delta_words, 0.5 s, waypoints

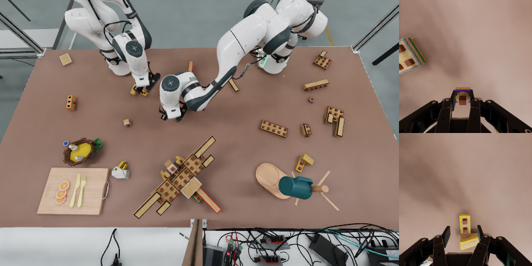R -364 858 612, -22 97 12, -47 0 -88, 60. L -199 864 432, -23 97 10, -43 -1 -90, 31. Camera 939, -2 94 34, 100 2 0

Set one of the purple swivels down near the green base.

R near 1 tipaway 0 close 1 L left 11 down 34 near 8 ccw 1 close 31
